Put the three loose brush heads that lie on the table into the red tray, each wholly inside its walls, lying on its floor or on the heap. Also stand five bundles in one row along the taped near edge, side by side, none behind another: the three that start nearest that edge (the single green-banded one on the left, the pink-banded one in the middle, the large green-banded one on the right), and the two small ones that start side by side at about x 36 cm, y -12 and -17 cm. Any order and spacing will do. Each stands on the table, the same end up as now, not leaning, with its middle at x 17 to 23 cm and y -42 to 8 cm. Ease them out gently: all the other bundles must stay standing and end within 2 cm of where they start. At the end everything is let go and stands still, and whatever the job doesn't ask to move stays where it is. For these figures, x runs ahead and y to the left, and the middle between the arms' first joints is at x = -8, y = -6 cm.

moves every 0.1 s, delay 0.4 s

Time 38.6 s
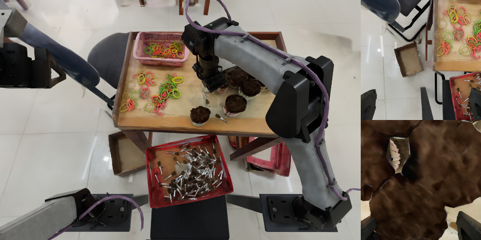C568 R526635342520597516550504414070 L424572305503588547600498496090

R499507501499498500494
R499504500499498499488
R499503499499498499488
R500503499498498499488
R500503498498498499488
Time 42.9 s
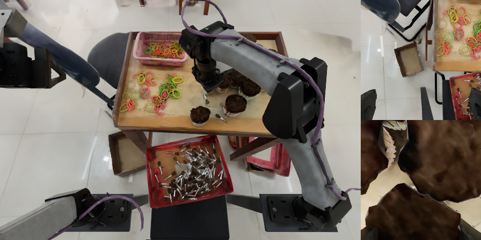C568 R524637340521597515553502415052 L424572305503588547600498496090

R464468473505496506500
R463469470504496505500
R465469470504496505500
R468469467503496505500
R471471464502496504500
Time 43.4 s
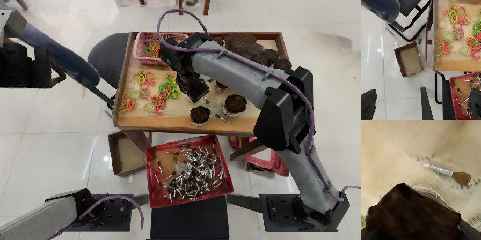C568 R510637330518597518561503421052 L424572305503588547600498496090

R476472465502497504500
R480475462501497503500
R485478462500498502500
R489478469500499502500
R492484478
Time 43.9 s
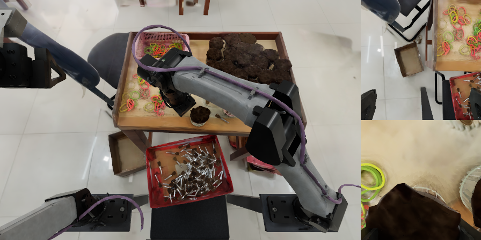C568 R498636317517597519567503426052 L424572305503588547600498496090

R495489486501501503500
R496492490501501504500
R493488494502501505500
R493492494501500505500
R493495494501500504500
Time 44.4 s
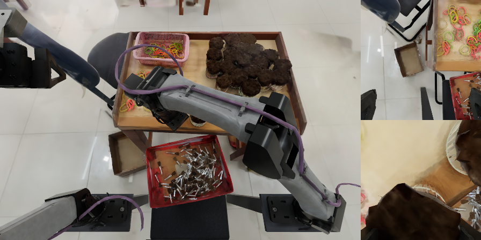C568 R493638306519596518570499429052 L424572305503588547600498496090

R493498494501500504500
R493500494501500504500
R493503494500500504500
R493506494500500503500
R493506494500500503500
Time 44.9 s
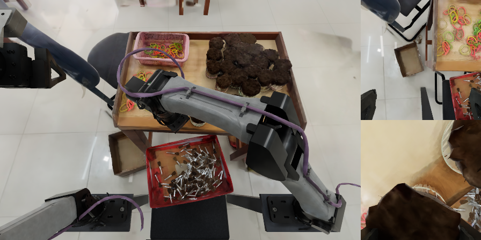C568 R494639305519596519570500428052 L424572305503588547600498496090

R493506494
R494506494
R493506494
R494506493
R494506493
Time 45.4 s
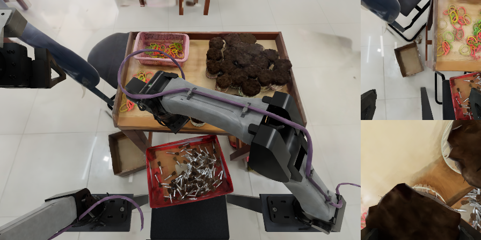C568 R494639305518596520570502428052 L424572305503588547600498496090

R494506493
R494506493
R494506493
R494506493498500502522
R494506493498500502522
R495505493498500502514
R496504492
R496503492
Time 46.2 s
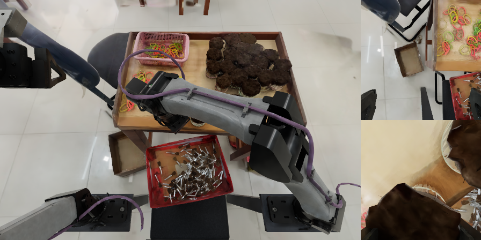C568 R494639305517596520570502428055 L424572305503588547600498496090

R496502492
R496487493499500502500
R495474493499499503500
R495454493500499505500
R494436495502499507500
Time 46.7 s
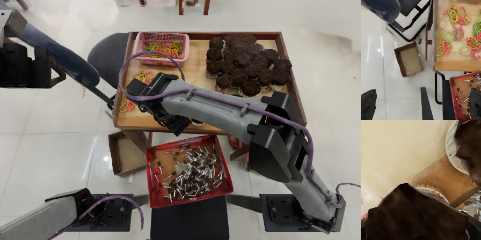C568 R493640306517596521570503428072 L424572305503588547600498496090

R499436497501496507500
R504439500500493506500
R512454505497486504494
R516467510495481502494
R522477515493477501489
R523483516492475501492
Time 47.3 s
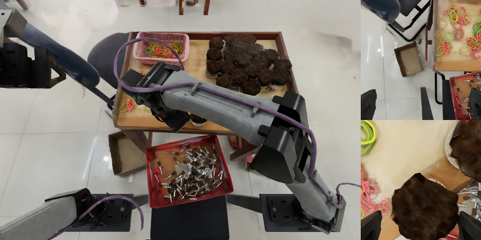C568 R492630306514596522571506429072 L424572305503588547600498496090

R522485514492472502490
R518484514493471503494
R516482514494470504490
R514481516494469506493
R515482516494469506491
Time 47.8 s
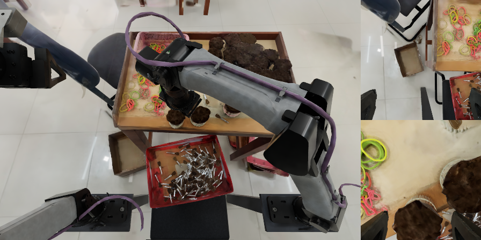C568 R501625313513598518583499444058 L424572305503588547600498496090

R515482517495469506494
R515483517495469507490
R514483517495469507493
R513485517495469507491
R512489517495469506495
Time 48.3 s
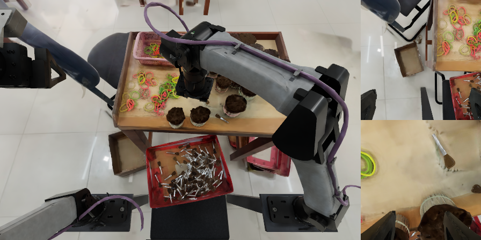C568 R512626321510599510596494473044 L424572305503588547600498496090

R510501512494470504495
R508512507493472502500
R503520501493477502500
R498520499494483502500
R494517498495488503500
